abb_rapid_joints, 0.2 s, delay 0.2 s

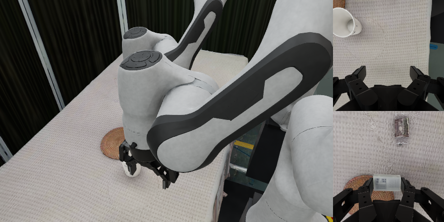R joints 11 28 20 -117 -16 142 76, 508 61 73, 0 0 -100, -98 -20 0, 51. L joints 7 -25 10 -164 7 139 57, 327 344 170, 0 1 -100, -100 2 0, 85. Camera 147 643 692, 31 -69 -66, -91 -41 1
T_ROB_R: MoveAbsJ [11.1,27.8,20.4,-117.2,-15.6,142.4,75.7], vmax, fine, tool0;
T_ROB_R: g_MoveTo 51.0;
T_ROB_L: MoveAbsJ [7.0,-25.2,10.1,-164.5,7.3,139.3,56.9], vmax, fine, tool0;
T_ROB_L: g_MoveTo 85.0;

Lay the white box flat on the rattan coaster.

T_ROB_R: MoveAbsJ [14.5,35.1,21.6,-104.6,-17.6,136.2,69.5], vmax, fine, tool0;
T_ROB_R: g_MoveTo 10.9;
